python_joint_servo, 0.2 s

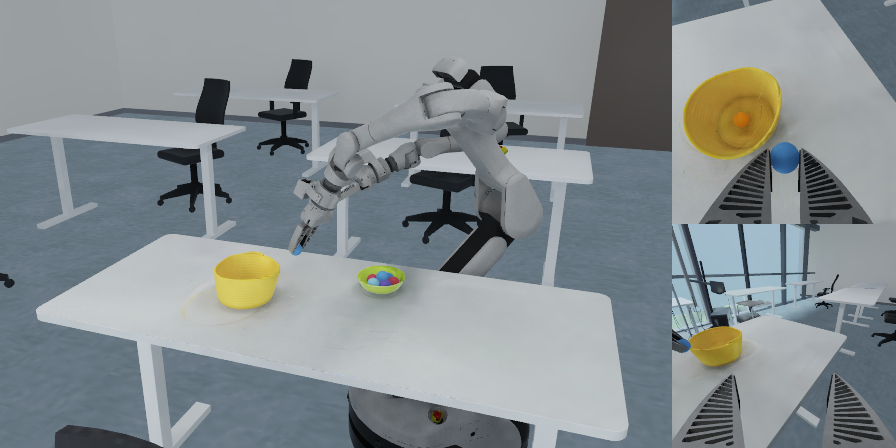R joints -128 4 7 -163 4 -17 6, 339 -261 217, 93 -1 -37, -2 -100 -1, 119. L joints -62 41 128 -111 -103 34 10, 548 37 159, 34 -35 -87, -81 -58 -8, 36. Camera 1019 1689 859, -32 -88 -34, -94 34 0
right.servo_j([-2.226, 0.078, 0.126, -2.839, 0.078, -0.290, 0.098])
right.gripper.move(0.119)
left.servo_j([-1.077, 0.724, 2.228, -1.931, -1.793, 0.601, 0.182])
left.gripper.move(0.036)

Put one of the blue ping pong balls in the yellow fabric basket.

left.servo_j([-1.034, 0.660, 2.194, -1.832, -1.880, 0.584, 0.257])
left.gripper.move(0.034)
